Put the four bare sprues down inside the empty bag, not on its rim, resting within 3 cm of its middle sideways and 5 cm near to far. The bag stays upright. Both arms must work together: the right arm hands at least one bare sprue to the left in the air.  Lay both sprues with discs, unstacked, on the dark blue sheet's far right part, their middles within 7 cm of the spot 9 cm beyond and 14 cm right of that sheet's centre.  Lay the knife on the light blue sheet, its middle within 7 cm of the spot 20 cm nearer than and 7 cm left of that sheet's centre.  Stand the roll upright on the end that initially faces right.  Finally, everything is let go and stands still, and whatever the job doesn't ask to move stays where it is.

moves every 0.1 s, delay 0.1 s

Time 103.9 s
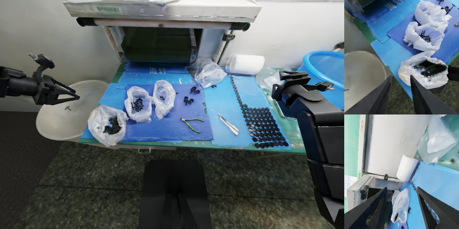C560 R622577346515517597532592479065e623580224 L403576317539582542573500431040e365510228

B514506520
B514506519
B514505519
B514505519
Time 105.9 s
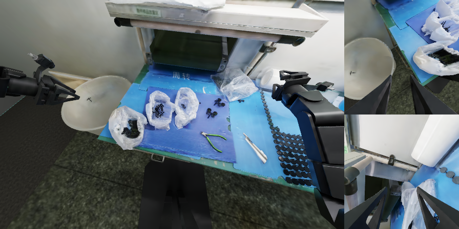C561 R623577339516517597532592478065e622581217 L403577312539582541572500431040e364511224

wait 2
R501499503501503502500
R502500506502507503500
R503500513504515509500
R503499520505521513500
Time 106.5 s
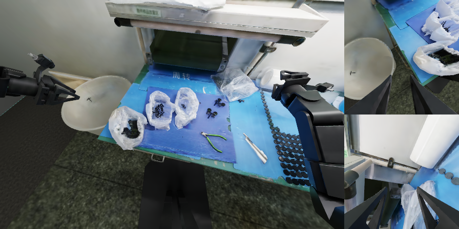C561 R625578340528517595525594476065e617585222 L403577312539582541572500431040e364511224

R502499525506525516500
R504500527507527517500
R505501528507527518500e438525562
R506504527506527518500e437515564
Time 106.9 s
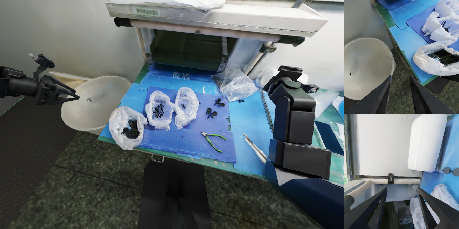C561 R628577347555517582500598480065e602595237 L403577312539582541572500431040e364511224

R505504527507528519500
R505506527506528518500
R506507526505527518500
R505510526504525518500
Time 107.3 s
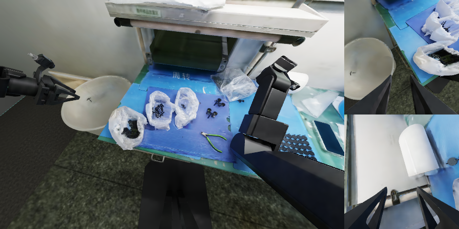C561 R633578356582527550469595499065e579596263 L403577312539582541572500431040e364511224

R504511521503521515500
R502512518502517513500
R509518517500508508500
R515522521499501504500
